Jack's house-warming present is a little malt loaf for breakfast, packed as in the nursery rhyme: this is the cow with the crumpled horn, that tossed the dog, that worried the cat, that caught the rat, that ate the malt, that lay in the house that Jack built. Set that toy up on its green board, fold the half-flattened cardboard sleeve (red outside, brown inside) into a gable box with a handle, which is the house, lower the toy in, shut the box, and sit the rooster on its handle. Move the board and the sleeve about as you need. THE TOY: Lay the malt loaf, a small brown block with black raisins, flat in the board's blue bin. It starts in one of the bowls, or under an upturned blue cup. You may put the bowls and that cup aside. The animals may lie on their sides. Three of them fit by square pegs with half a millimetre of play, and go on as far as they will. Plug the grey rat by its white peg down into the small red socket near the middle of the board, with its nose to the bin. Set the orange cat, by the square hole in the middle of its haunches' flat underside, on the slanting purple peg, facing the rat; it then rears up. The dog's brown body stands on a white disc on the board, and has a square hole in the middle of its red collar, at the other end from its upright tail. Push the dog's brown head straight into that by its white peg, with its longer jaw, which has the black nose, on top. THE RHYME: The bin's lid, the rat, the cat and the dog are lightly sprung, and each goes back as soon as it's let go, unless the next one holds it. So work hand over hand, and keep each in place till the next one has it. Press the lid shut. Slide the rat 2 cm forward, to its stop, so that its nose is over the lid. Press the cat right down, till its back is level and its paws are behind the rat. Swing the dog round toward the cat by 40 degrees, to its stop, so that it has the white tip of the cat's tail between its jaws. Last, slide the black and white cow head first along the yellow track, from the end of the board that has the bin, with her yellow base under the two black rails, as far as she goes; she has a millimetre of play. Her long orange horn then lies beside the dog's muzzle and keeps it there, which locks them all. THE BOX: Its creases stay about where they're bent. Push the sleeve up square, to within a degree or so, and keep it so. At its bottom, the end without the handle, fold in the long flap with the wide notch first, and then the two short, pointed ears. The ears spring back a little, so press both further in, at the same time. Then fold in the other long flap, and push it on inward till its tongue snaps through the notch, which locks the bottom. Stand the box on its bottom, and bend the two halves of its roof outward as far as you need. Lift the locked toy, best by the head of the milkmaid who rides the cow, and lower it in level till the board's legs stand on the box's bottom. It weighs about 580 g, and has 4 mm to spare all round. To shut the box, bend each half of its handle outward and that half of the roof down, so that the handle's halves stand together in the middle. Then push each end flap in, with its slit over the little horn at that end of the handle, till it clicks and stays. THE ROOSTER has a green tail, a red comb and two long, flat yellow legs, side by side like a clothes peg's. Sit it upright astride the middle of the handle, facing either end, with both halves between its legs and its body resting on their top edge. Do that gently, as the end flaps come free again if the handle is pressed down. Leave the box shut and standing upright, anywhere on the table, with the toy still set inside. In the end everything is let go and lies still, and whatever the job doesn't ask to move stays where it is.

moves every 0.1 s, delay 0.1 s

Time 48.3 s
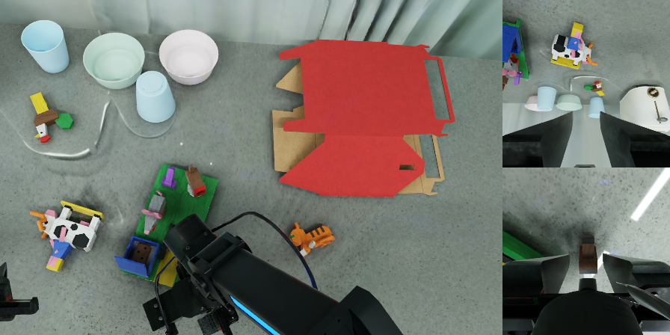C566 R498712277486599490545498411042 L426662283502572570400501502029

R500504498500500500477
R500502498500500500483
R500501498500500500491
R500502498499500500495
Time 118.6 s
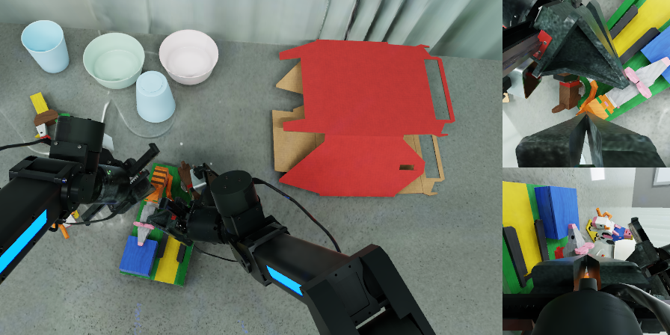C566 R470694308414546521455411511000 L472691321550581529432558455000

L497498501
L497499500
L497502498
L497503497
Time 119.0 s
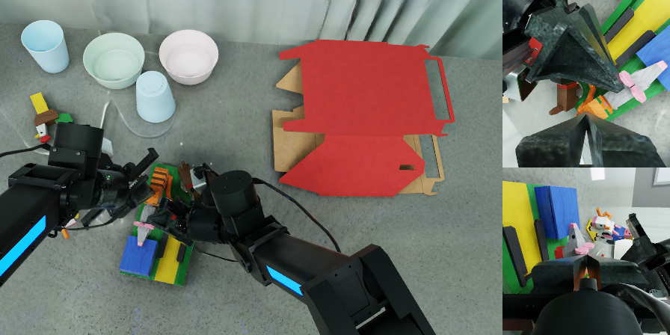C566 R470694308414546521455411511000 L472692321551581531432559456000

L497503497
L497503497
L497502498
L497502497
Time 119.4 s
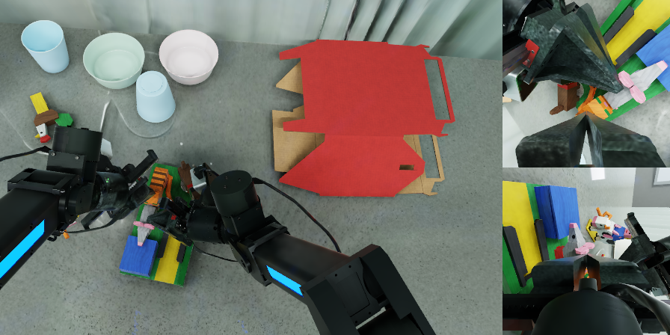C566 R470694308414546521455411511000 L472692321551580532433560457000

L497502497
L497502498
L497502499
L497502499
R513493498 L498502499
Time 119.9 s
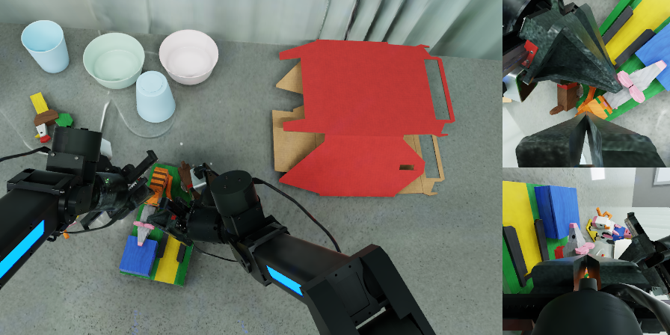C566 R470694308414546521455411511000 L472692321551580532432560458000

R526486496 L498502499
R522488498 L498502499
R525481511 L499501499
R531472519502499498500 L499501499
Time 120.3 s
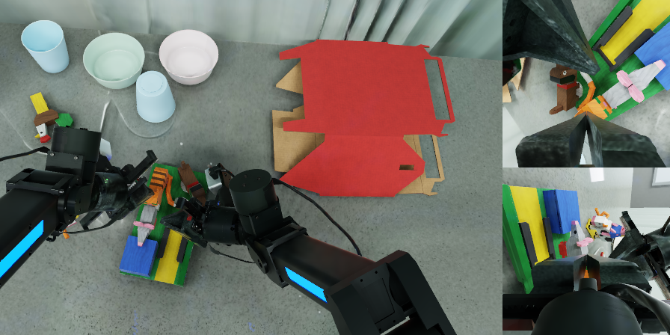C566 R477690306413546519455411512000 L471692321551580532432560458000

R536478526 L499501499
R536491529502499498500
R534503525
R520503514
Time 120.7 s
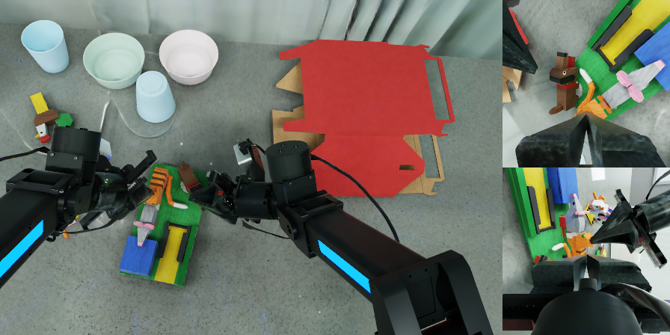C566 R491685316414547518454412512000 L471692321551580532432560457000

R519509514
R521516515
R527521518502499501500
R521513515
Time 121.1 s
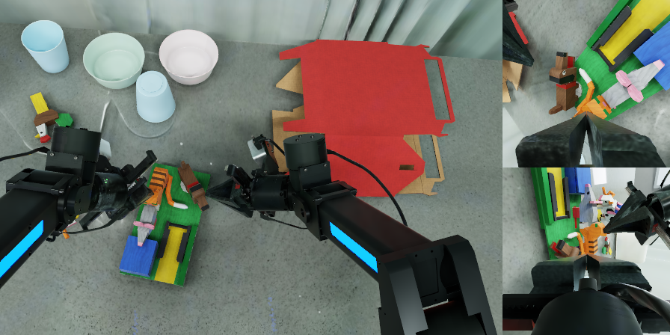C566 R498690320413547517454412512000 L471692321551580532432560457000

R511513512
R503514509
R504516509
R500511509
